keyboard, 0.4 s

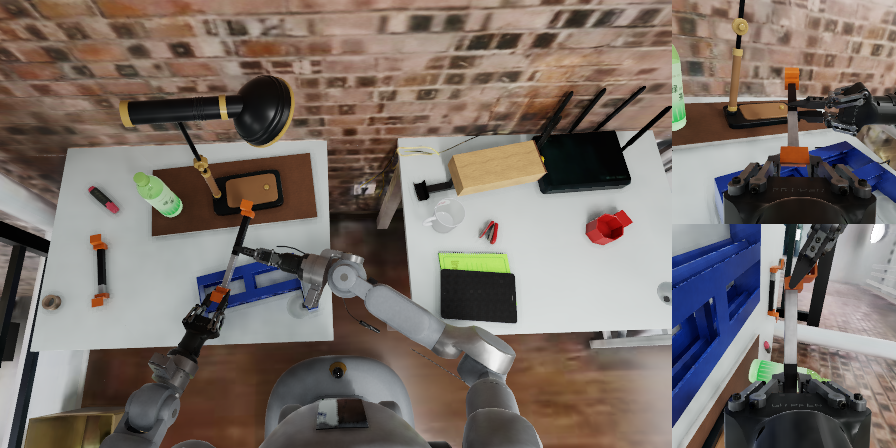R -251 1023 263, -95 12 28, -16 -98 -12, 16. L -286 1036 158, 32 34 88, 95 -13 -30, 30. Camera 1148, 0 95 31, 100 0 0

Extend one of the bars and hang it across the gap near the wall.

R> d1 w1 x16 L> z21
